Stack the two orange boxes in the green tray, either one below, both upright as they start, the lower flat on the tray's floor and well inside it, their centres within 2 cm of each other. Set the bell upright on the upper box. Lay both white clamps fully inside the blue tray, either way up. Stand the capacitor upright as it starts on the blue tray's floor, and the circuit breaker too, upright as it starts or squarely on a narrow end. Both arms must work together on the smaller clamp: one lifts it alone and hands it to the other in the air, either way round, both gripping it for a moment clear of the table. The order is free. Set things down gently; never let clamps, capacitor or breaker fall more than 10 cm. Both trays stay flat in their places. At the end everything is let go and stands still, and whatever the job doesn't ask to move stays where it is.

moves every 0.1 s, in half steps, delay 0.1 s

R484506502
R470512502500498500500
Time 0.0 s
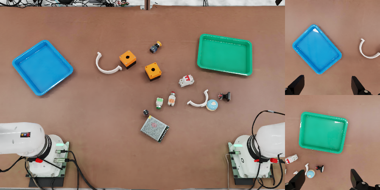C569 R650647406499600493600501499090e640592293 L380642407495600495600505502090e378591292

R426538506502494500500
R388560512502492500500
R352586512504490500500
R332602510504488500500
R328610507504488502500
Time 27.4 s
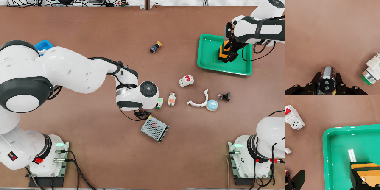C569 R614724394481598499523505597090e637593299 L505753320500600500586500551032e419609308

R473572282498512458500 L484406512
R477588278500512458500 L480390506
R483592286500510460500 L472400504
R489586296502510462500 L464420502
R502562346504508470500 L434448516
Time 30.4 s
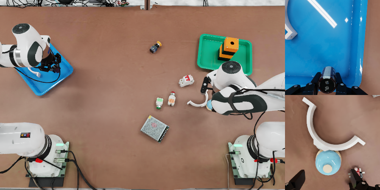C569 R602747333517598494534500594090e622591273 L372743384499600501571500570032e375594302

L498530516
L498510514
L498496512
L498492510
L498492508
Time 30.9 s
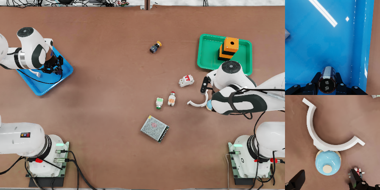C569 R602747333517598494534500594090e622591273 L372749385499600500571501570032e375597309

L498494506
L498494504
L498496502
hold
L504498498
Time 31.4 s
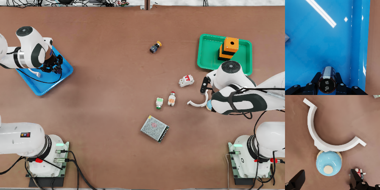C569 R601748333516598494534500594090e622591274 L371749387499600501573500568032e375597309

L506498496
L506498496
L504498496
hold
hold
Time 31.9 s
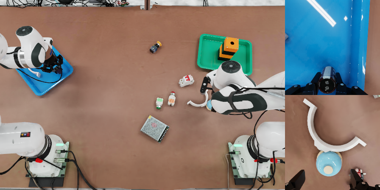C569 R601748333516598493534501594090e622591274 L371749387500600500573500568032e374597309

hold
R500512504 L498502500
R500526504 L498508502
R496546502 L498514502
R490564496 L498522502
R484562488498504506500 L498526502
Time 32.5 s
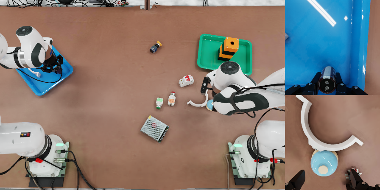C569 R604750335520598496532497595090e623591280 L371749386500600500573500569032e374597309

R476554482494506510500 L498528502
R474534484494504510500 L498524506
R478518492496504506500 L498518508
R484506498 L498514510
R492500500 L498514512
